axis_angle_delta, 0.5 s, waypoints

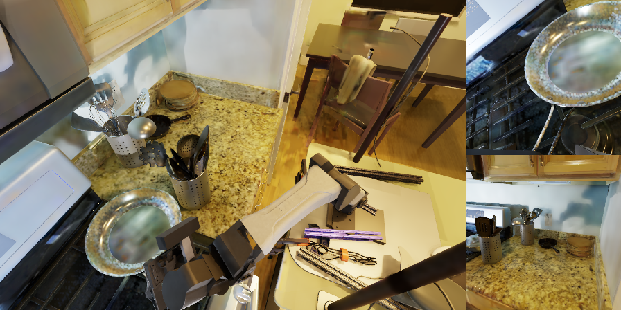R 433 431 121, 84 3 -55, -29 -83 -48, 74. Camera 242 491 704, 22 -63 -75, -94 -33 0

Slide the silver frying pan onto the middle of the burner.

position: 3.7 0.3 -4.5; rotation: -0.91 0.37 0.19 2.4
